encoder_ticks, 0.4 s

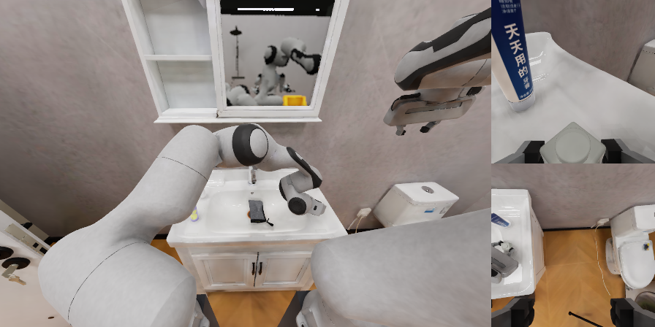R joints 2 -22 -38 -125 -21 115 22, 366 -558 429, 9 -17 -98, -9 -98 16, 60. L joints -24 61 -28 -91 151 150 -90, 471 -333 -14, 64 -50 -58, -61 -79 1, 44. Camera -98 25 612, 83 -3 -55, -3 -100 0
2072,1792,1614,629,1814,3361,2298,60,1775,2747,1733,1008,3768,3758,1020,44

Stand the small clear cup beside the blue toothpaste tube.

2072,1792,1614,629,1814,3361,2297,60,1764,2770,1736,1032,3775,3751,1023,42
